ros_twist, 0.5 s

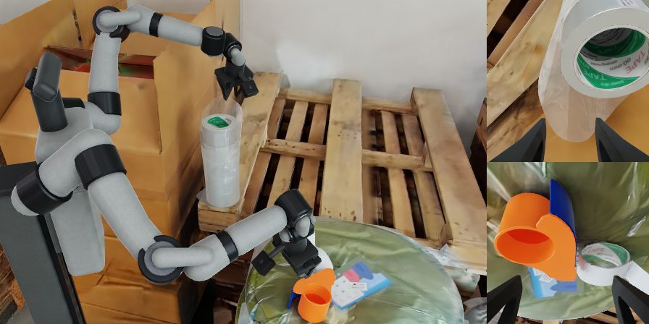R 500 -257 182, 22 13 -97, -25 97 7, 69. L 466 289 385, -7 24 -97, -96 -29 0, 37. Camera 160 -998 1053, 21 79 -57, 97 -26 0

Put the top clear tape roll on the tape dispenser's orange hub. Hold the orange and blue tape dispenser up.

right_twist: {linear: {x: 0.016, y: 0.006, z: -0.007}, angular: {x: -0.05, y: 0.00, z: 0.04}}
right_gripper: {position: 0.070}
left_twist: {linear: {x: 0.006, y: 0.005, z: -0.002}, angular: {x: 0.00, y: 0.02, z: 0.03}}
left_gripper: {position: 0.038}
